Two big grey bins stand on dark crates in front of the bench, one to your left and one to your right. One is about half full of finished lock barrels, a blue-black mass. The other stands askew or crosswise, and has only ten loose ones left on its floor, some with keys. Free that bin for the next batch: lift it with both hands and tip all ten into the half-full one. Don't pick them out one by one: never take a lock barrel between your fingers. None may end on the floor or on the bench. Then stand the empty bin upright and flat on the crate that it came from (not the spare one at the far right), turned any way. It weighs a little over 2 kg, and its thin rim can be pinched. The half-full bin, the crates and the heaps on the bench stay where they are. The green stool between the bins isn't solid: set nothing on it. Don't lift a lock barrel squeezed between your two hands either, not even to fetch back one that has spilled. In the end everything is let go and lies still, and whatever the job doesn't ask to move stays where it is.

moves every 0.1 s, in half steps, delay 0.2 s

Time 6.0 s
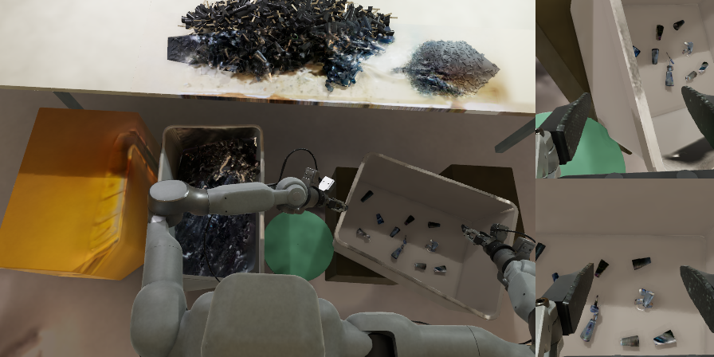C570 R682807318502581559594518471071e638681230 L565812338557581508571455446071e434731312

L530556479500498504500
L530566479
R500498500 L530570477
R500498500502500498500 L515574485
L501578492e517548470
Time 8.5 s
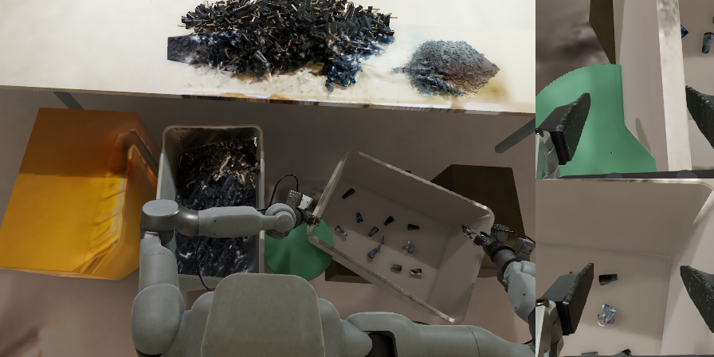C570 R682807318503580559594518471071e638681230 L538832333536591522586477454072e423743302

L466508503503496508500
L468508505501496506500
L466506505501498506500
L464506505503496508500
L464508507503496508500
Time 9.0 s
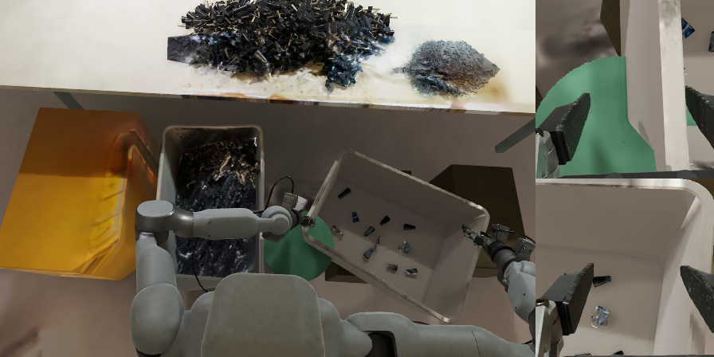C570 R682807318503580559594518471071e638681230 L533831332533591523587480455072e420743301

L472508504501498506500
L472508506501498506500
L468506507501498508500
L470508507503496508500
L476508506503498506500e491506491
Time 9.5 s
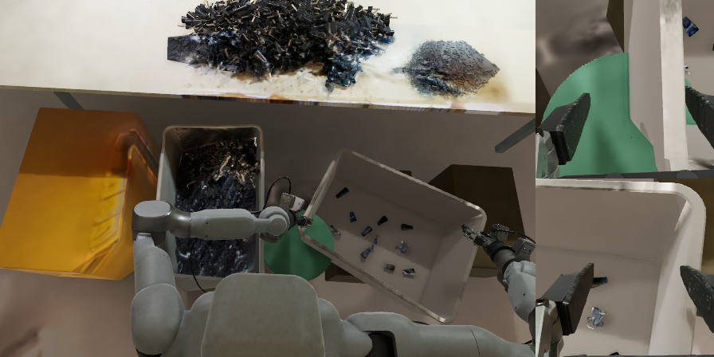C570 R682807318503580559594518471071e638681230 L530831332531592524588482456072e418742301

L482508504
L482508504
L482508504
L482508506
L482508506
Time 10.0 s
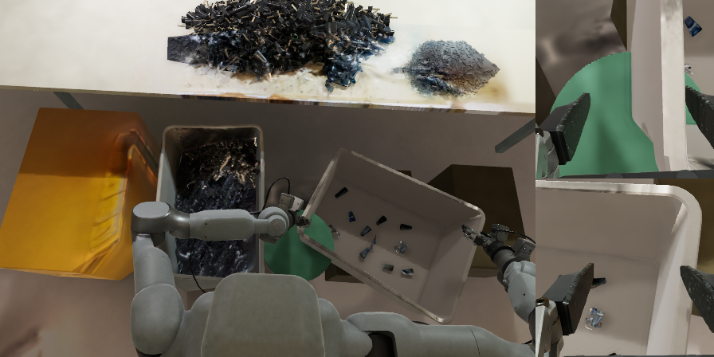C570 R682807318503580559594518471071e638681230 L529831332530592525588483456072e418742301

L484508505
L484508505
R505504490 L491510507496500504500
R510508479500504500500 L497512508492502505500
R517518464502512498500 L511514515484508503500
R518522458502516498500 L524514520478512502500
R512542459500514500500 L537510529472514502500
R511550467500512500500 L543512528470516505500e579458549
R506536479500508500500 L525506530484508503500e556452543
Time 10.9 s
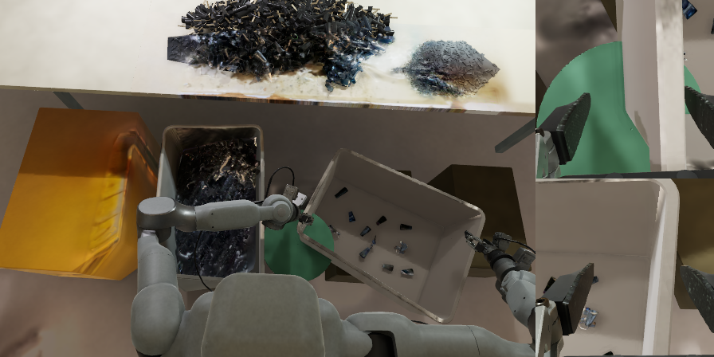C570 R686811311509579560591518463071e639682230 L534835332529596505584477451071e424740305

R505530490 L511506531494504505500
R508530499 L514510517492504503500
R504536498 L521508514492504501500e544470522
R504518502 L509506513e530460523
R506512505 L499504516
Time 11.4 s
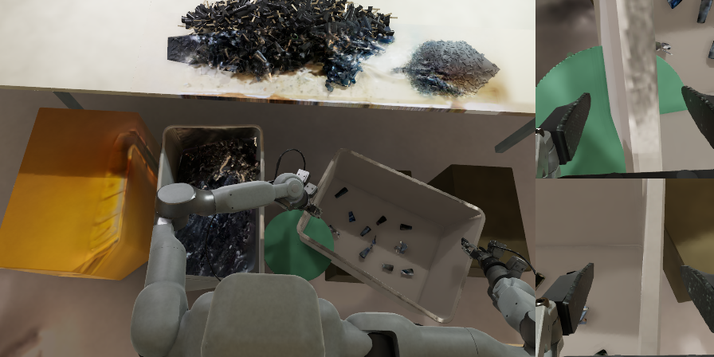C570 R686821307510580560590518460071e639689228 L542836336529595491581471449071e436733311

R505514506 L503504510
R502518502 L508504505
R502514502 L506502503e521472512
R504508504 L502502504e519466514
R502510504 L499502510
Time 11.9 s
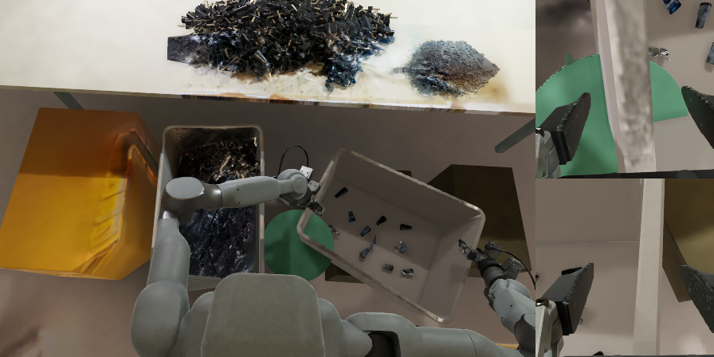C570 R687824307511579560590518460071e639694226 L544837338529595491581471450071e441729314

R502512504 L501504508
R502510504 L504502502
R504504504 Le512486505
R504498504 Le510486505
L496502504
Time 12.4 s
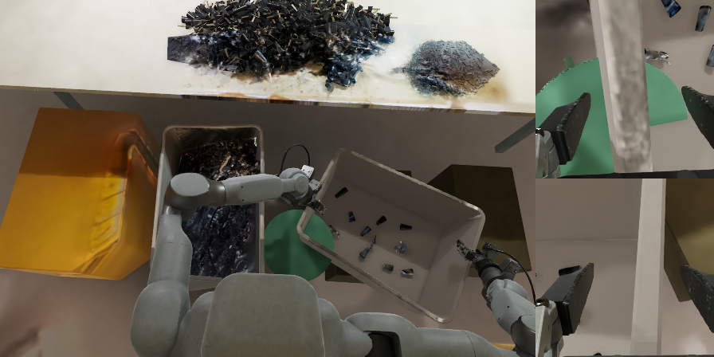C570 R687827308511579560590518460071e639697225 L544837339528596491581471449071e444725316

hold
hold
hold
hold
hold
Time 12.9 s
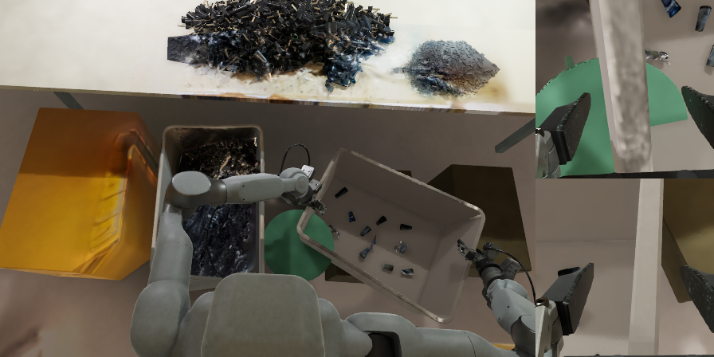C570 R687826308511579560590518460071e639697225 L544837340528596492581472449071e445723316

hold
R498506500500500500460 L500506498498500500460
R498512500500500500460 L500512498498500500460
R498516502500500500460 L500516500500500500460
R502508502500502500460 L500510500500500500460
R500502500500502500470 L500504500500500500470e508488503
R498504496500500502485 L504500500498500500482e508488505
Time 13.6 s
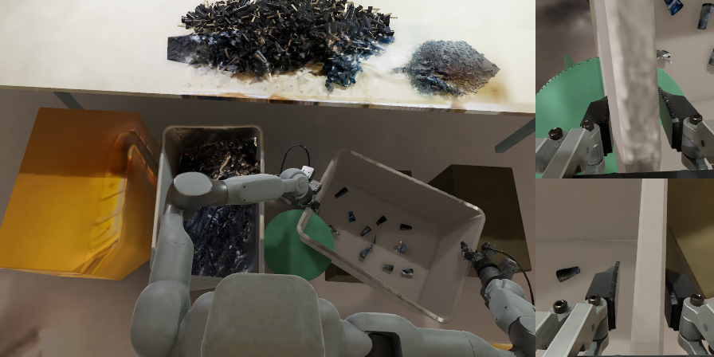C570 R687828308511579560590517460016e639699225 L544839340527596491581472449019e445724316

R494504499500498502492 L502500500498500500482
R494504499500498502492 L504500500500498498482
R494504499500500500491
R496504498
R494504499
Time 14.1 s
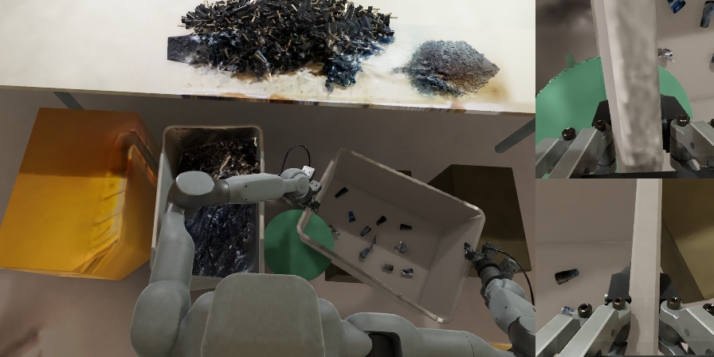C570 R687828308512579560590517460010e639700225 L544839340526596491581473448019e446723317

R494502499
R494502499
R494504499
R494504499
R494496501500498500492 L500496498
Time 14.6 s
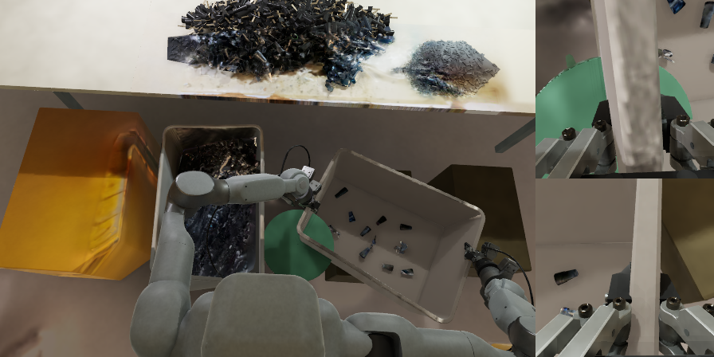C570 R688828308512579560590517459010e639698225 L544839340526596491581473448019e446723317

R492486505 L498494496500496496490
R489470511498494498492 L492490495498496496490
R488456519500494496492 L491484493497494494490
R491434531501492492491 L491476489499492492490
R494418541503492490491 L493468489499492490490e458478504
R496408547503492488490 L495462492499492488490e458474504
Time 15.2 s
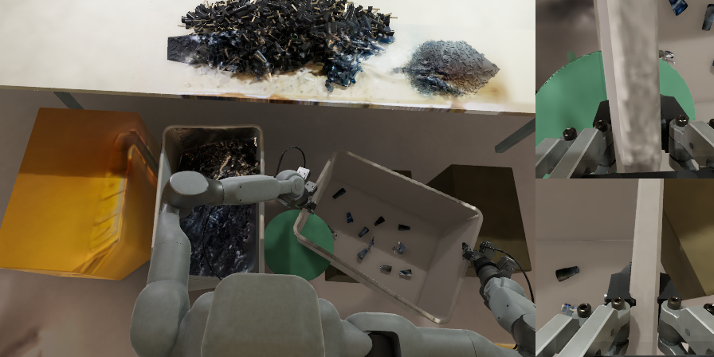C570 R683824308511580558591515462011e639692227 L539839338528596492583472452017e441722317

R500428540503494490490 L500464502501494490490
R495432539503492490490 L500466502501494490490
R495424539503492490490 L498464498501492490490
R492410547505492488490 L496460498501492490490
R500426542505494490490 L502462504503494490490
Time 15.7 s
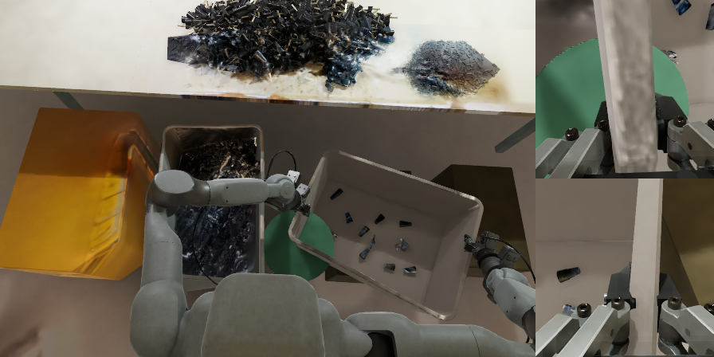C570 R679810314513580558594508468011e638677231 L535836334533594493584467456016e432720316

R496428541505494490490 L501462506503492490490
R494420543505492488490 L498462502503492490490
R492408547505492488490 L498458502503490490490
R498424542505494490490 L503462508503492492490
R496426541505494490490 L501464508503492492490
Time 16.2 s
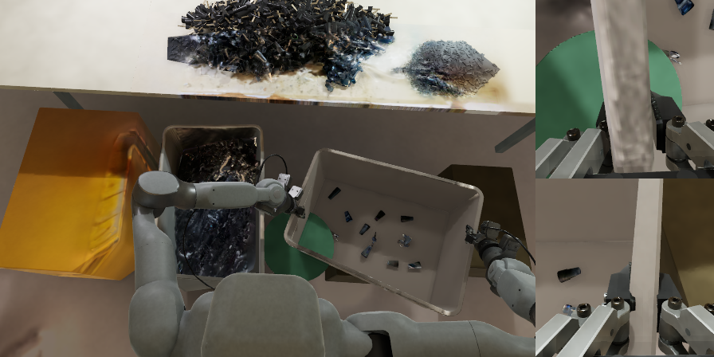C570 R674796320515580559596502473011e634664235 L531831332538592496585464461014e423718314

R490420541505494490490 L496462504503492492490
R486406547507492487490 L496458504503490490490
R494424543507494489490 L501464508503492492490
R492426541507494489490 L501466506503494492490
R486418543507492487490 L496464504503492492490
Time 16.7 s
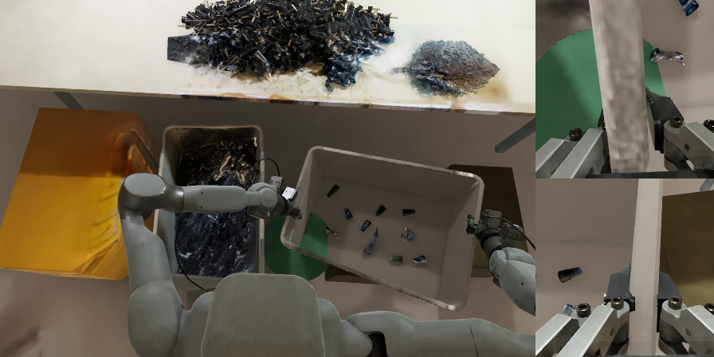C570 R669783325517579560597496478011e628652236 L527827330541591499585461466013e415717312

R482404550507490485490 L496460504503490492490
R490420545507492489490 L501464508503492492490
R488422543507494489490e477466484 L501464506503494492490
R482418544507492489490e472462482 L496464504503492492490
R478404550509492487490 L494460505505492490490
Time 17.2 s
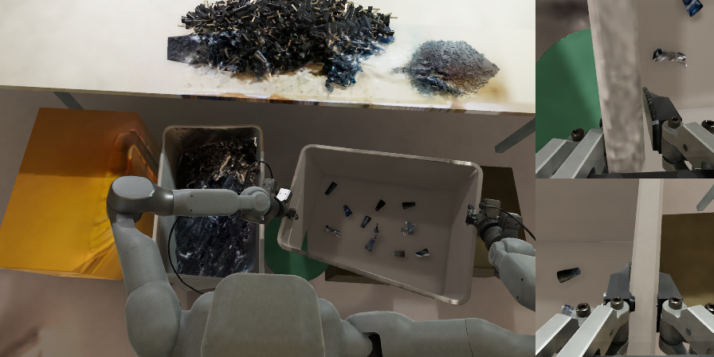C570 R663771329518578561598490483012e622643236 L524823328544590502586459470011e409716309

R486420545509492489490 L501464508505494492491
R484422542507492489490 L499466508503494490491
R479416540507494487490 L498464504503492488491
R474406546509492485490 L496460504505490486491
R483422540509494489490 L501464506505494490491
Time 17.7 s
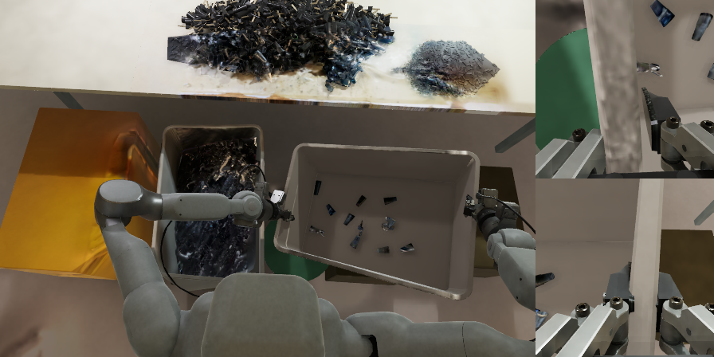C570 R655758335519576562598485489012e616635234 L520819326548588505585455474010e402715306

R483426536507494489490e474476478 L500466504503494490491
R477418536507494487490e470472475 L498464502503492488492
R470404545509492487490 L496460504505492486492
R481422540509494489490 L501464508505494488492
R481424536509494489490 L501466506505494488492e474504476
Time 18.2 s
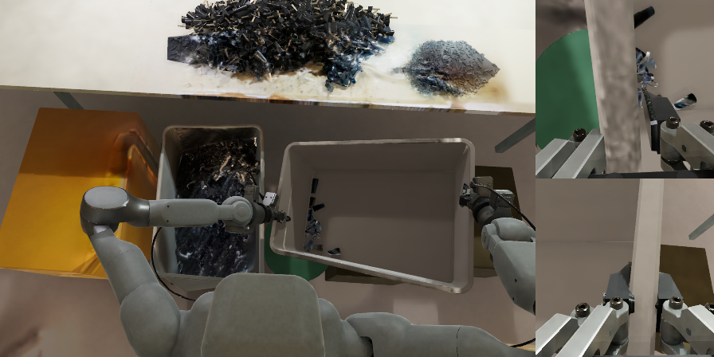C570 R646745340520574564597479494012e609628231 L517815325553584510584450478009e395714301

R475420534509494487490 L498464502505492488492e469506471
R469408539511492487490 L496458504505492486492
R479422534509494489490 L501462508505494490492
R479424534509494489490 L501464508505494490492
R471418535509494489490e473484472 L498462504507492487492
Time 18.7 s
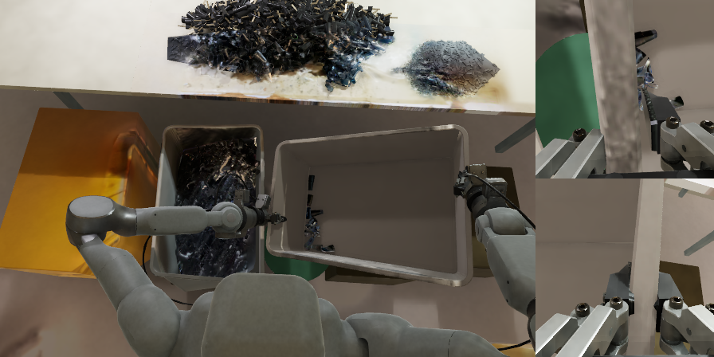C570 R638733344521571567596473499013e601622228 L513811324557581514582445482009e388714294

R463408537511492487490e471484466 L495458506507490485492
R475424532509494489490 L499464506505494490492
R475426530509494489490 L499464506505494490492
R467420531511492489490 L496462504507492487492
R457408536513490487490 L494458505509492487492
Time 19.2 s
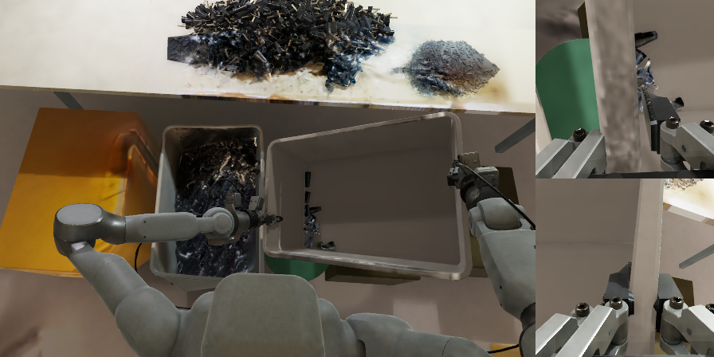C570 R629723347521569569595468503013e595619224 L510808322560578518580442485009e382713289

R471424531511494489490 L499464506507494489492
R470428529509494491490 L498464502505494490492
R462422529509492489490 L496462502505492488492
R455410534511492489490e477492470 L492458505509492487492
R466424529511494491490e488498473 L497462508509494489492
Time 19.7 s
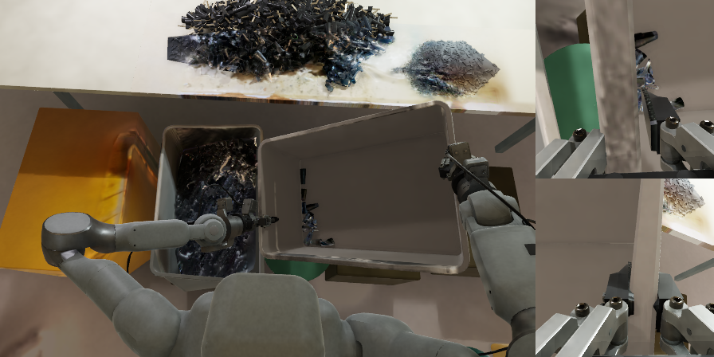C570 R618712351520566572592463508013e589616220 L506804321563574524577437489009e377712282

R466426527511494491490 L497464506507494489492
R460422526511492489490 L494462505507492489492
R450412530513490489490 L490458505509490487492
R464424527513492491490 L497462508507494489492
R464428525511492491490 L497464506507494489492
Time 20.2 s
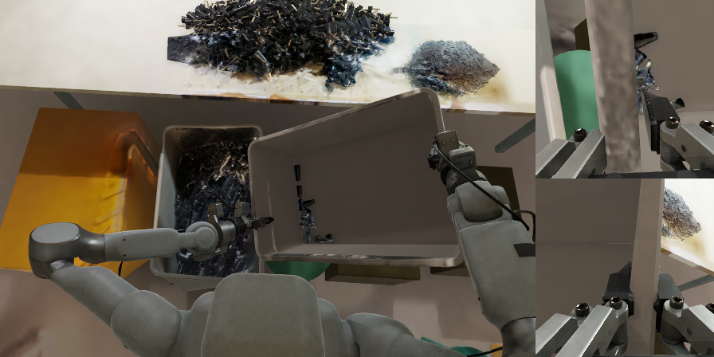C570 R607701354519563576589457513013e585614216 L502799321565569531574434491009e373711275

R456422526511492491490 L492462503509492489492e483498465
R444410529513490491490e492502473 L488456505509490489492
R462424523513492493490e504506476 L495462510507492489492
R460424526513492493490 L495462510509492489492
R452420526513492491490 L491460511511492489492
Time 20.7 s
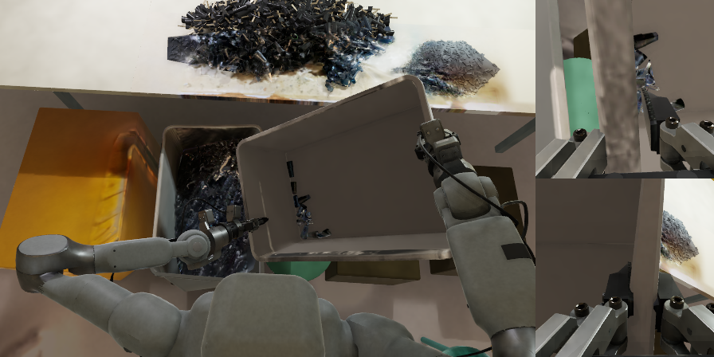C570 R596692357516560579587453518013e581614213 L498796320566565537572431495009e369709268

R442412527515490489490e496504480 L489456509511490489492
R460424524513492491490e510508481 L497460510509492491492
R458424524513492493490 L497460508509494491492
R450420524515490493490 L493458507511492489492
R436412528517488492490 L489456509513490489492
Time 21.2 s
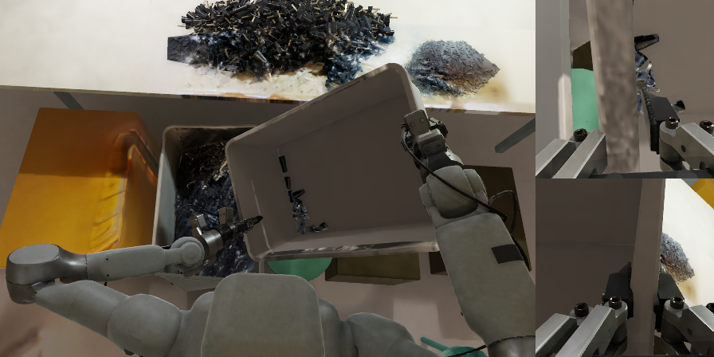C570 R585683359514557581583449522013e582614211 L493793320565562544570428497009e366707262

R454422524516492495490e505504492 L497460510511494489492
R456426522513492493490e511506493 L497462508509494489492
R446422523513490493490 L493460509511492489492
R432412526517488492490 L487456513513490489492
R452424522516490495490 L493460515511492491492
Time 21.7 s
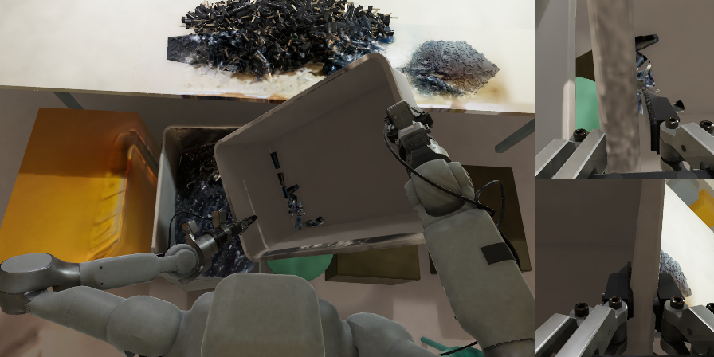C570 R572675362509552585579444526013e581614210 L488790320564556552566425500009e364706256

R452430522514490495490e508502501 L495462512509492493492
R444424523513490493490e510502505 L493462511511492491492
R428416526517488492490 L487458515513490489492
R446426521516490495490 L493462517513492491492
R450430520514490495490 L493462515511492493492
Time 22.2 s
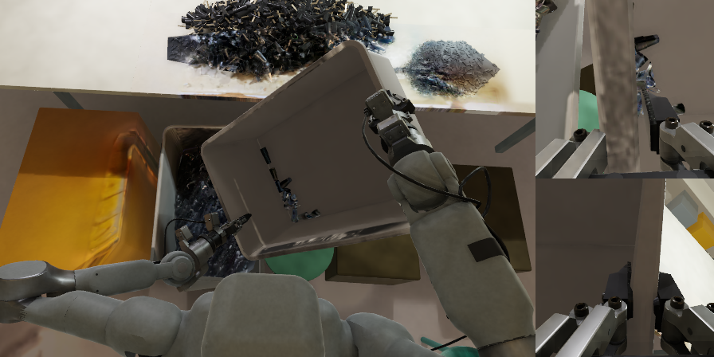C570 R558666365504548588574440530013e581614212 L483787322562551560563422502009e363704252

R442428521516490495490e505500510 L491462515513492491492
R428420522518488494490e507500513 L486460521515490491492
R445430519516490497490 L490462521513492493492
R447432517514490497490 L492464519513492493492
R437430518516488495490 L488464521513490491492
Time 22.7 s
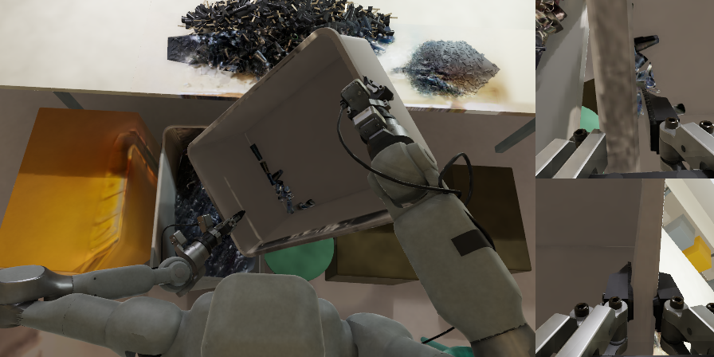C570 R545659367498544590569436533013e581613215 L479784324558546567560420503009e362704250

R424422521518486494490 L482460526515488491492e499506486
R441430517516488497490e508500517 L488462523513492493492e499506486
R441432515516488497490e514502519 L488464523513492493492
R433428516516488497490 L486462527515490493493
R419422517518486496490 L481460532517486492492
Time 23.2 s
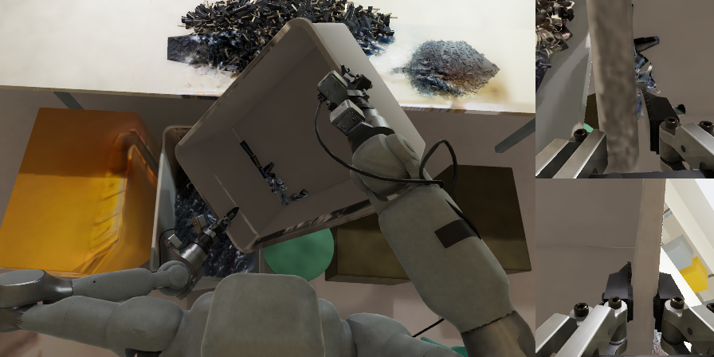C570 R532654370491540591563432536013e579612220 L474783326554542573557418505009e362704248

R439430513516488497490e502500518 L488464525513490493493
R441436513514488497490e510502523 L488466523513492493493
R433434514516488499490 L486466525515490493493
R417426513518484498490 L477462532517486492493
R437430510516488499490 L481460530516490495493
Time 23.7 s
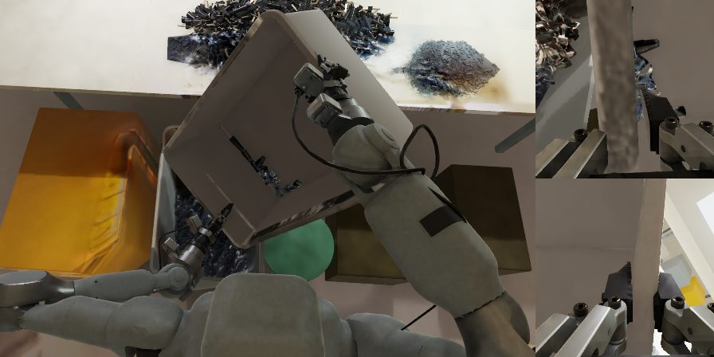C570 R518649372484537592557428539014e580612226 L469782329548536580553416507008e362707246

R437436510516488499490e508502525 L478462528516488495493
R429436510516486499490e511504533 L474464528516486495493
R416434509516482501490 L469464533518484494493
R436436506514488503490 L476462528516488495493
R434440504514488501490 L474464526516488497493
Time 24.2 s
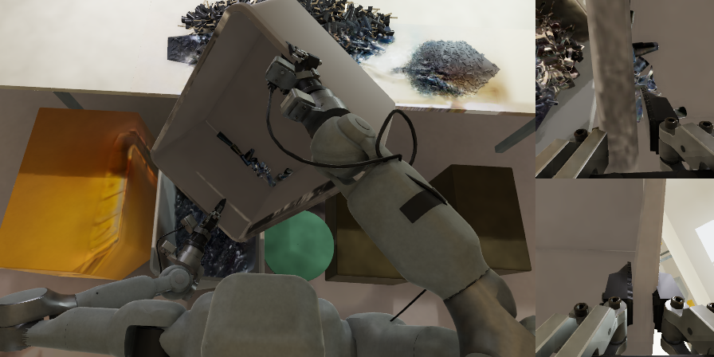C570 R502645374475532591550423541014e578611233 L463781334539530587550414508008e363715236

R426440504516484501490e501504532 L470464527516486497493
R414436504518482500490e506506542 L463464531518484494493
R436440502514486503490 L472462527516488497493
R434442500514486503490 L472464525516488499493
R426442500514484503490 L466464525516486497493e522538450
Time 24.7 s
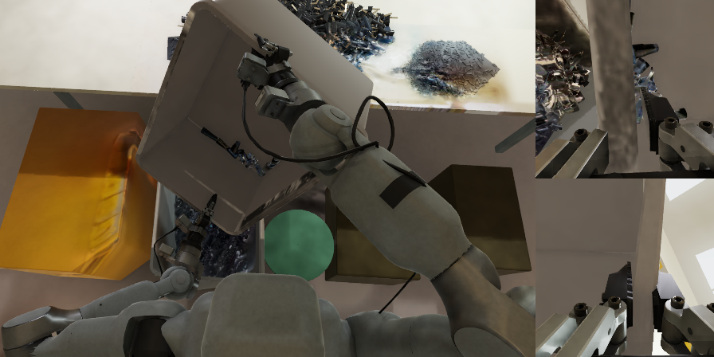C570 R487642375465529589543420542014e577612242 L455781337530525592547412509008e366723225

R412442500514480503490e496506543 L458466528516482497493
R434444498514486503490e507510538 L468464523514486499493
R435448496512486505490 L468466521514486499493e525532460
R427448496512484505490 L464466519516486499493e532538449
R413446496514480503490 L452466522518482498494
